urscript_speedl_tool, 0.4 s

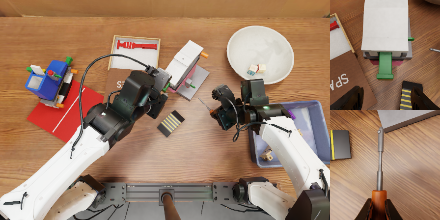R 186 717 212, -40 87 27, 79 18 58, 13. L -13 600 247, 41 70 59, 82 0 -57, 43. Camera 816, 1 95 30, 100 -1 0

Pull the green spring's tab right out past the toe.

speedl(in_tool([0.111, -0.063, -0.095, 0.70, -0.04, -0.06]), a=5) # right
rq_move(255) # right
speedl(in_tool([0.000, 0.000, 0.000, 0.00, 0.00, 0.00]), a=5) # left
rq_move(145) # left
